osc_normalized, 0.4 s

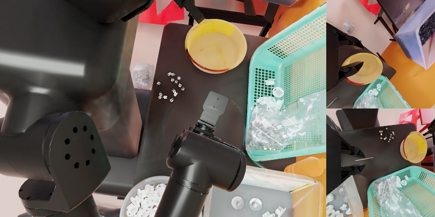R 265 -77 117, 14 31 -94, 95 -30 4, 23. L 205 343 92, 54 -1 -84, 51 -79 34, 47. Camera 178 -295 990, -4 32 -95, 99 13 0

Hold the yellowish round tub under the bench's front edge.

[-0.044, 0.037, -0.335, -0.167, 0.090, 0.247, 0.54, -0.037, 0.026, -0.012, -0.012, 0.027, 0.027, 0.03]
